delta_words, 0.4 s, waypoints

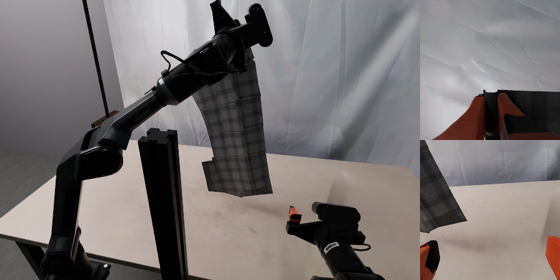R 262 446 410, 9 26 96, 99 8 -11, 100. L 71 41 635, 32 -17 93, 44 90 1, 12. Camera 620, 0 49 87, 100 0 0

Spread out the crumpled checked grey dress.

L left 11 up 16 near 2 tipaway 1 tipright 2 close 12
